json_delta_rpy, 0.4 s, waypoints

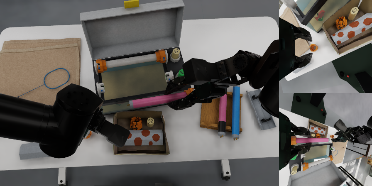R 422 -82 184, 6 60 -79, 98 13 17, 24. L 372 187 50, 10 19 -98, -89 46 0, 55. Camera 152 5 824, 41 0 -91, -2 -100 -1

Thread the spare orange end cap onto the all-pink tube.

{"right": {"rotation": {"roll": 0.0, "pitch": -0.1, "yaw": -0.1}, "grip": 0.18}, "left": {"position": {"x": -1.5, "y": 6.6, "z": -27.9}, "rotation": {"roll": 0.2, "pitch": 0.6, "yaw": 0.2}, "grip": 0.60}}
